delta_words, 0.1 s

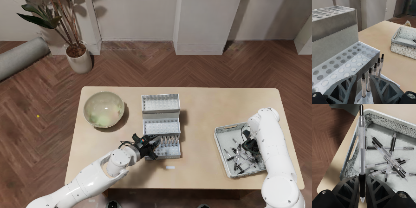R 455 1144 386, 12 97 -19, -52 23 82, 9. L 7 1112 450, 63 49 61, 69 2 -72, 17. Camera 1300, 0 87 50, 100 0 0

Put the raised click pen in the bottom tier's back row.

R left 4 up 1 away 1 tipaway 2 cw 3 tipleft 2 close 9 L right 9 up 5 near 1 tipnear 1 ccw 1 tipright 1 open 7
